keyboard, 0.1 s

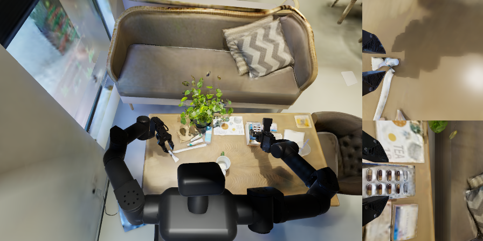R 465 1278 589, 5 77 64, 100 0 -8, 59. L -106 1346 495, 24 91 -33, 81 0 59, 31. Camera 1398, -2 88 47, 100 2 0

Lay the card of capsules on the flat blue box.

R> f4 x11 L> a1 f6 w2 x1
